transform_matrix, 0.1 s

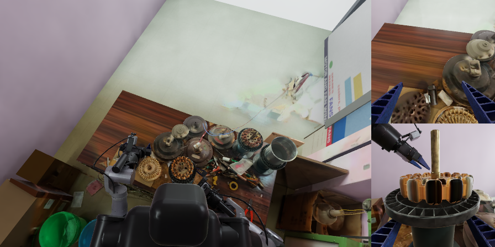R 285 -49 145, 61 78 14, 79 -62 0, 102. L 439 220 210, 80 -11 -59, -15 -99 -1, 103. Camera 58 -32 1267, 44 0 -90, 3 -100 2
right matrix: -0.085 0.788 0.610 0.285 -0.105 -0.616 0.781 -0.049 0.991 0.002 0.135 0.145; gripper: 0.102
left matrix: 0.581 -0.150 0.800 0.439 -0.100 -0.989 -0.113 0.220 0.808 -0.015 -0.589 0.210; gripper: 0.103

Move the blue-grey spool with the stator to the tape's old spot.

right matrix: -0.083 0.788 0.610 0.290 -0.108 -0.616 0.780 -0.040 0.991 -0.001 0.136 0.145; gripper: 0.103
